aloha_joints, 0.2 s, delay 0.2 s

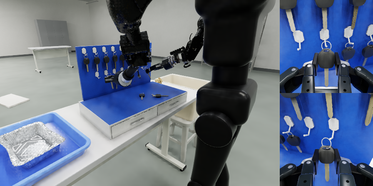R joints 61 -30 -28 87 -85 -44 -30, 456 -136 185, 87 27 -41, 24 -96 -12, 29. L joints -43 24 3 -75 -67 -31 -40, 479 151 185, 96 -21 -21, -22 -98 -3, 32. Camera -186 624 410, 64 -67 -36, -72 -69 0
[-0.753, 0.422, 0.046, -1.309, -1.168, -0.548, -0.702, 0.37, 1.067, -0.532, -0.490, 1.526, -1.475, -0.774, -0.531, 0.33]

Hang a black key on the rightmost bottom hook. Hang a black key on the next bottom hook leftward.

[-0.693, 0.386, 0.000, -1.264, -1.125, -0.613, -0.710, 0.21, 1.022, -0.531, -0.451, 1.505, -1.588, -0.768, -0.586, 0.18]
